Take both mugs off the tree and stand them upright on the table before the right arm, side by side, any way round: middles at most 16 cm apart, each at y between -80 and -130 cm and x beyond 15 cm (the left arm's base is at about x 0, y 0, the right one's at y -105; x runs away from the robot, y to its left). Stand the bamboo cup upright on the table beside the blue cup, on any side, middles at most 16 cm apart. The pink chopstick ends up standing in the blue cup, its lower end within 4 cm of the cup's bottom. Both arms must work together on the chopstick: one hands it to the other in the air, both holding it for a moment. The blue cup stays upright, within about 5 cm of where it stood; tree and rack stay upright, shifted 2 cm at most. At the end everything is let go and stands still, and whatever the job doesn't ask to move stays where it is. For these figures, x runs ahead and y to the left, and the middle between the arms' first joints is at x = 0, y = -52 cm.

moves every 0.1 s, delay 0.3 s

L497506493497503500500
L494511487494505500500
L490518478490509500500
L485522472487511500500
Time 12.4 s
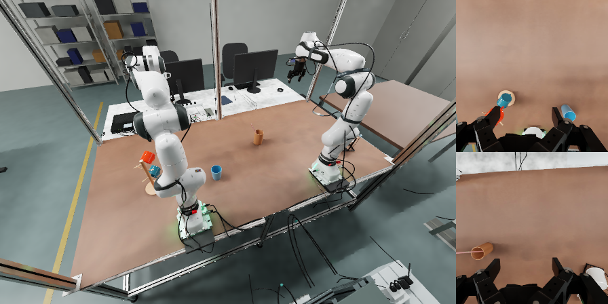C545 R637653605498600508595499531090e677602488 L395652505499600492594504533089e432602400

L482523469486513501500
L481523468485513501500
L482523467485513501500
L482522467485513501500
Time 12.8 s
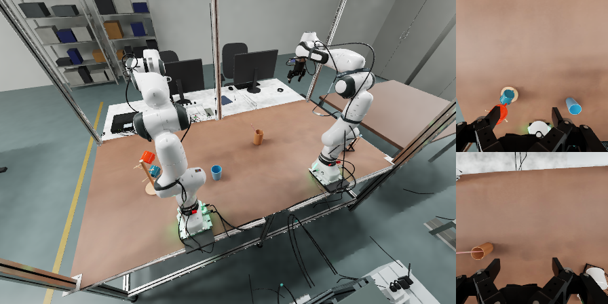C545 R637653605498600508595499531090e677602488 L393658499499598482597505524089e431603401

L482522467485513501500
L482522466485513501500
L482522466485514501500
L482522466485514501500
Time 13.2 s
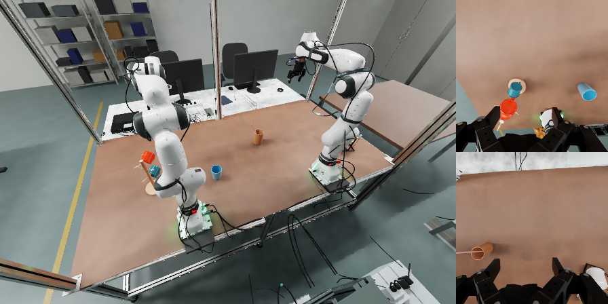C545 R637653605498600508595499531090e677602488 L388666491497595469599507511089e430603402

L482521466485514501500
L482521466485513501500
L482520466485513501500
L482520466485513501500
